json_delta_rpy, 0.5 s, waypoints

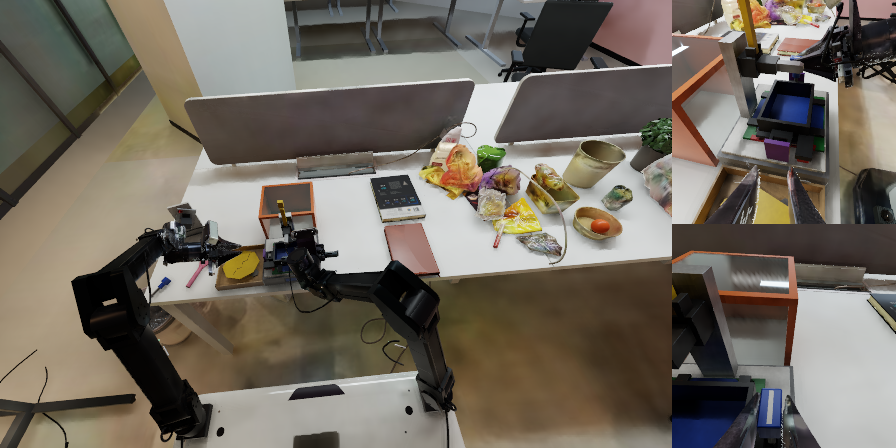R 436 -5 121, 94 1 -33, 2 -100 1, 14. L 416 217 146, 21 -91 -35, -97 -23 0, 21. Camera -89 -68 831, 64 -3 -77, -9 -100 -3

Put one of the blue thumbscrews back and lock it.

{"right": {"position": {"x": -1.3, "y": 0.1, "z": -18.6}, "rotation": {"roll": 0.1, "pitch": 0.3, "yaw": 0.2}, "grip": 0.00}, "left": {"position": {"x": -0.1, "y": -0.1, "z": 0.0}, "rotation": {"roll": 0.0, "pitch": 0.1, "yaw": 0.0}, "grip": 0.25}}
